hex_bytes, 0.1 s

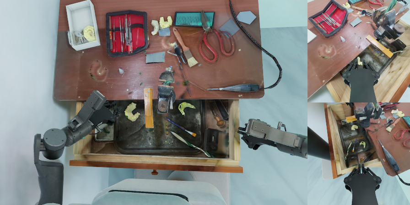R 148 915 51, -65 72 25, 30 -5 95, 4. L -265 930 138, 48 72 51, 73 -1 -68, 18. Camera 952, -14 98 16, 99 14 0

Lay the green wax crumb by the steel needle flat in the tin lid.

7D06DF7EB7D8859846FFF8DC7CC8A27DC81980DBFE
